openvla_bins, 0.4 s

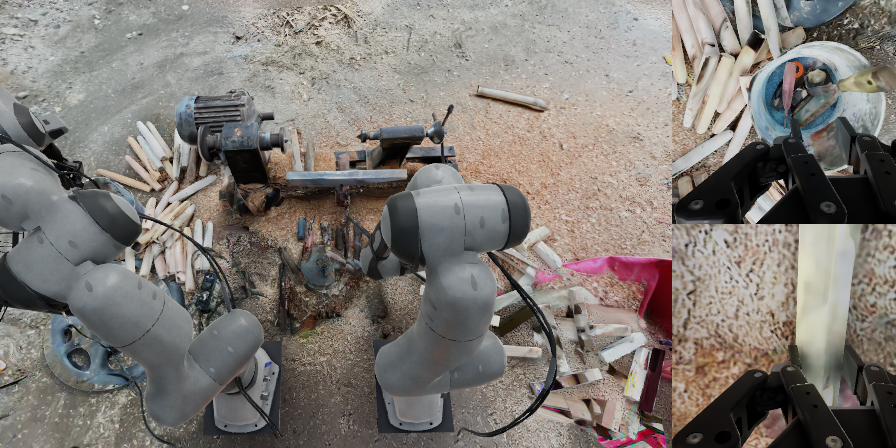R 184 102 1256, 4 40 92, -52 79 -32, 36. L -732 -108 1077, 1 51 86, -100 2 0, 32. Camera 1245, -1 -38 -92

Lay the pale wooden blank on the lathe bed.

139 118 98 128 128 128 0 128 128 128 128 128 128 92
